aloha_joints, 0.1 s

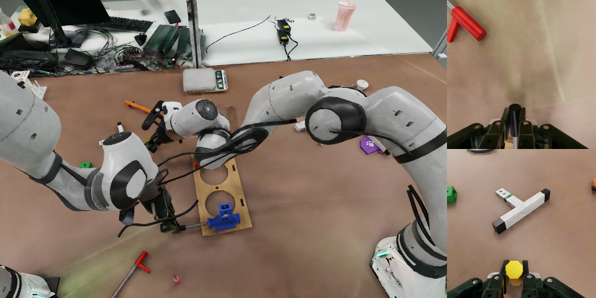R joints 33 70 24 -70 -47 178 17, 500 212 33, 30 65 -70, 91 -42 -1, 19. L joints -36 13 -30 -149 -48 163 -116, 159 114 32, -23 -26 -94, 96 10 -26, 15. Camera -202 3 857, 62 -6 -79, -10 -99 0
[-0.628, 0.232, -0.522, -2.609, -0.839, 2.842, -2.027, 0.17, 0.583, 1.215, 0.425, -1.216, -0.817, 3.100, 0.291, 0.22]

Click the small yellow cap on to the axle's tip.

[-0.628, 0.232, -0.522, -2.609, -0.839, 2.842, -2.027, 0.00, 0.488, 1.006, 0.553, -1.386, -0.721, 2.922, 0.324, 0.01]
